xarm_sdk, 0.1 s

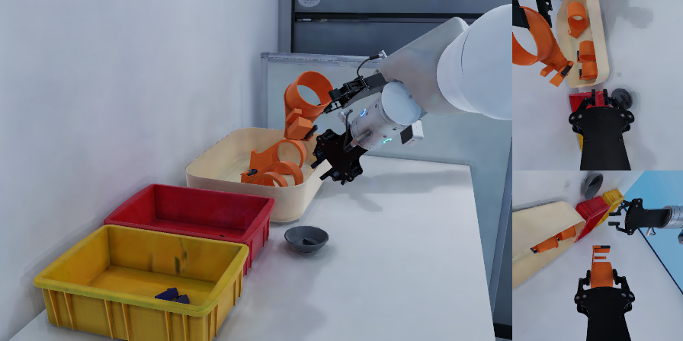R 534 -195 218, 61 77 -18, -54 57 62, 53. L 513 -52 135, 56 -51 -65, -69 15 -71, 18. Camera 339 814 453, 30 -89 -35, -95 -32 0
right.set_servo_cartesian([534.3, -194.9, 217.5, 106.0, 49.7, 153.7])
right.set_gripper_position(645)
left.set_servo_cartesian([513.2, -52.1, 135.1, -132.6, -15.4, -118.2])
left.set_gripper_position(212)

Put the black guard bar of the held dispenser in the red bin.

right.set_servo_cartesian([534.5, -195.0, 217.4, 106.1, 49.7, 153.7])
right.set_gripper_position(149)
left.set_servo_cartesian([515.5, -61.5, 154.8, -130.4, -8.1, -125.1])
left.set_gripper_position(232)
